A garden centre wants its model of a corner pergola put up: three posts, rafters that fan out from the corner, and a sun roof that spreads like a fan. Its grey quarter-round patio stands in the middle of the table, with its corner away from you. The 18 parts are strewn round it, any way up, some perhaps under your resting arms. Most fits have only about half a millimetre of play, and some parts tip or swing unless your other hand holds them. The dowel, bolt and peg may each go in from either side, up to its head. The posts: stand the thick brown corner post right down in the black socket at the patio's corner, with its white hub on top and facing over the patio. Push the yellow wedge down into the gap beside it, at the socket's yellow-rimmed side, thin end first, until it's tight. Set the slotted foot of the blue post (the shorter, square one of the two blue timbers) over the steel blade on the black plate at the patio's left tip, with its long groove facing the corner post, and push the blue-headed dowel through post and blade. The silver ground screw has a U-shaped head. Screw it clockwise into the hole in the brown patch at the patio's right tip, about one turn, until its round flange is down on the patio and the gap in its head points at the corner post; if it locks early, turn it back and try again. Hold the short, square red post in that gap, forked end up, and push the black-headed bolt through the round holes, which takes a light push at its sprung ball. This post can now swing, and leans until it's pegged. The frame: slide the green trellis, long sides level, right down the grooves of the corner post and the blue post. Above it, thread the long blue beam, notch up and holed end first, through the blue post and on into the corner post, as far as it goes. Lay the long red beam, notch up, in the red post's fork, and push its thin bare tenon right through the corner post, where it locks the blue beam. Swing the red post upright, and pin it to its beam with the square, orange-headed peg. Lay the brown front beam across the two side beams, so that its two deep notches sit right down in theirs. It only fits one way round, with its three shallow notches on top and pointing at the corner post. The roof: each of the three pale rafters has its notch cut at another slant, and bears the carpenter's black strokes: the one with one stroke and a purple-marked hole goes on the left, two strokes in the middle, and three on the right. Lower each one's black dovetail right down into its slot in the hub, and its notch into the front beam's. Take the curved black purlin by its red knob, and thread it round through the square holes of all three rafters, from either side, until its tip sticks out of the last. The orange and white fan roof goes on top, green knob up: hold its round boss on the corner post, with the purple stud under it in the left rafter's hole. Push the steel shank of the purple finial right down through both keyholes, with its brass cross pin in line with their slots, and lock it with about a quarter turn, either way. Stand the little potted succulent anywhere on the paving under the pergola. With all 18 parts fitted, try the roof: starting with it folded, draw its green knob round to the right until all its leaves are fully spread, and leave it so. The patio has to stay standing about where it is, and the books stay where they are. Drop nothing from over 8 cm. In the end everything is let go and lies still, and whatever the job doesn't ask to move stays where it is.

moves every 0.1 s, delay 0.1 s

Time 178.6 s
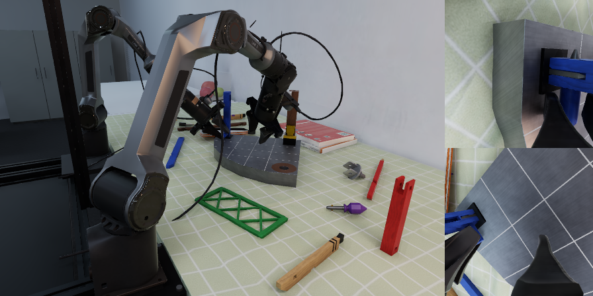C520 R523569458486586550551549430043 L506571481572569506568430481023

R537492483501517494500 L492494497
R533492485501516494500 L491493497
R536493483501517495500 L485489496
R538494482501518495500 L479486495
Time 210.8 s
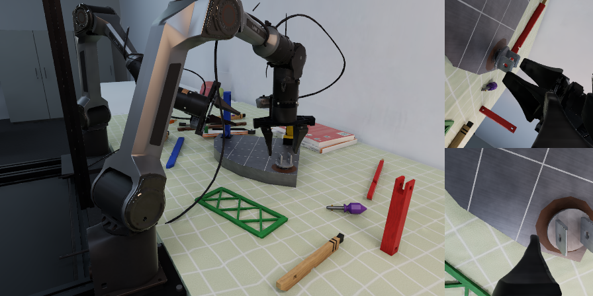C520 R535571422504600508600495506056 L511547440594532488534413536023

R507493501501500497500
R507494500
R507494500
R507494499
R507494499500500497500
R507494499500500497500
R507494500
R506494500
R506494500
R506494500
R507494500
R506494500
R505495499
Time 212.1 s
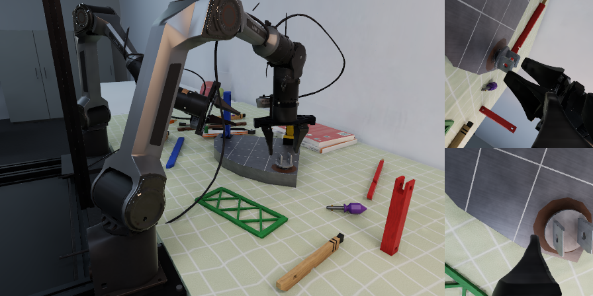C520 R536570422505600508600494507056 L511547440594532488534413536023

R505495499
R505495499
R504495499
R504495499
R505495499
R504495499
R504495499
R505495499
R505495499
R504495499
R504495499
R504495499
R504495499
R504496499
R504496500
R503496500
R503496500
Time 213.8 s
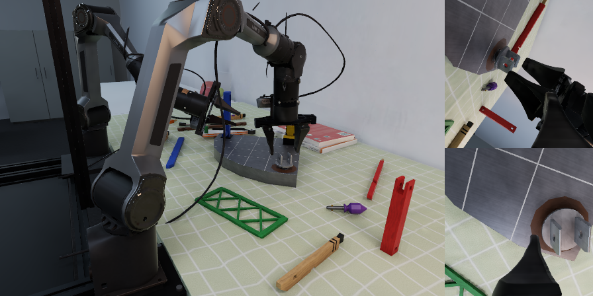C520 R536570422506599508600493507056 L511547440594532488534413536023

R502497500
R502497500
R502502500499499500500
R502506500498498501500
R502509500498497501500
R501508499498498501500
R501508499498498501500
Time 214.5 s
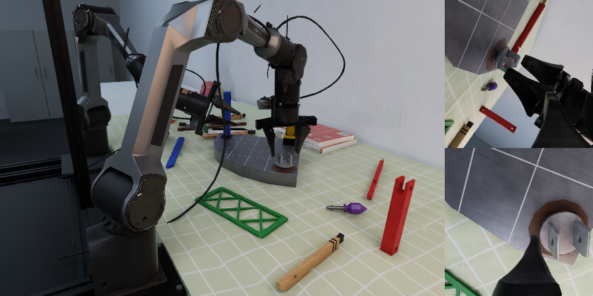C520 R537571423506600508599494509056 L511547440594532488534413536023

R501508499498498501500
R501509499498498501500
R501509500497497501500
R501507500498498501500
